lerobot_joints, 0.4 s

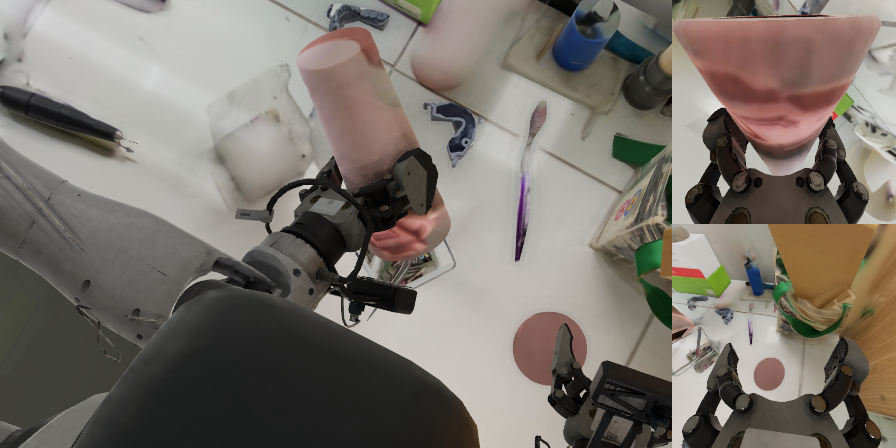R joints -128 -79 96 -135 -79 -6 16, 348 -239 164, 94 15 -30, 16 -99 0, 121. L joints 36 -54 7 -121 129 -41 -74, 399 55 163, 91 -17 -38, -12 76 -64, 96. Camera 168 -11 1183, 14 8 -99, 48 -88 0
{"right_j1.pos": -127.7, "right_j2.pos": -79.3, "right_j3.pos": 96.0, "right_j4.pos": -134.9, "right_j5.pos": -78.9, "right_j6.pos": -5.5, "right_j7.pos": 15.8, "right_grip.pos": 100, "left_j1.pos": 36.1, "left_j2.pos": -54.1, "left_j3.pos": 6.7, "left_j4.pos": -121.0, "left_j5.pos": 129.5, "left_j6.pos": -40.9, "left_j7.pos": -73.9, "left_grip.pos": 79}

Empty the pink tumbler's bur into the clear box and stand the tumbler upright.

{"right_j1.pos": -127.7, "right_j2.pos": -79.3, "right_j3.pos": 96.0, "right_j4.pos": -134.9, "right_j5.pos": -78.9, "right_j6.pos": -5.5, "right_j7.pos": 15.8, "right_grip.pos": 100, "left_j1.pos": 47.8, "left_j2.pos": -53.8, "left_j3.pos": -4.8, "left_j4.pos": -121.2, "left_j5.pos": 126.9, "left_j6.pos": -15.0, "left_j7.pos": -73.0, "left_grip.pos": 60}
